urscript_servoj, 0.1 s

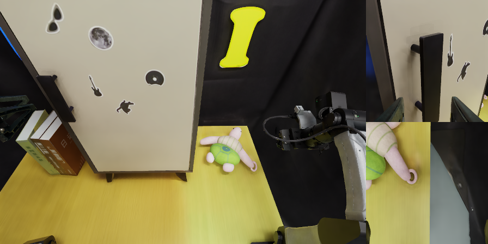R joints -13 78 99 -85 -6 -12, 275 -445 297, 44 0 -90, 1 -100 1, 98. L joints 11 57 102 -46 55 0, 202 299 550, 73 -69 -1, -69 -73 0, 40. Camera -118 -27 819, 70 -4 -72, -4 -100 2
servoj([-0.2203, 1.3605, 1.7237, -1.4820, -0.0961, -0.2106]) # right
rq_move(0) # right
servoj([0.1916, 1.0019, 1.7852, -0.7965, 0.9520, 0.0056]) # left
rq_move(150) # left

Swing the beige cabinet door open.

servoj([0.1926, 1.0038, 1.7973, -0.7942, 0.9565, 0.0035]) # left
rq_move(151) # left
